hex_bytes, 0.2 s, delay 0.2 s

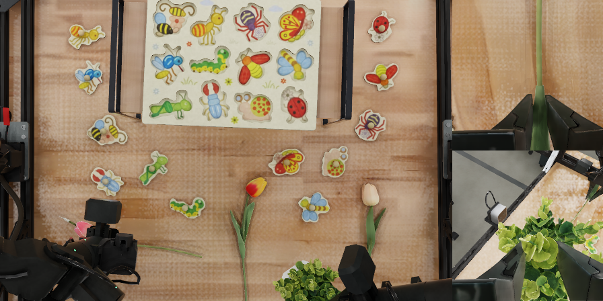R 151 630 -236, -76 57 -32, -50 -19 85, 24. L -229 828 -173, 19 98 -3, -11 -1 -99, 10. Camera 871, -1 100 1, 100 1 0

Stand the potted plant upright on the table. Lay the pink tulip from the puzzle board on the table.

7806F78A088280E7A3FFF8008008008048077FDFFF
